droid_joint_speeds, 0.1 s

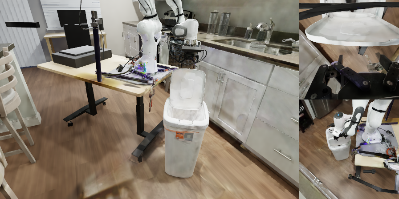R joints 0 -11 22 -173 14 163 -102, 291 90 -102, 0 -1 -100, -93 -37 0, 88. Camera 689 -1147 314, -45 75 -49, 86 52 0

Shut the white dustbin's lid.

[-0.26, 0.12, -0.22, 0.07, -0.19, 0.04, -0.29, 0.00]
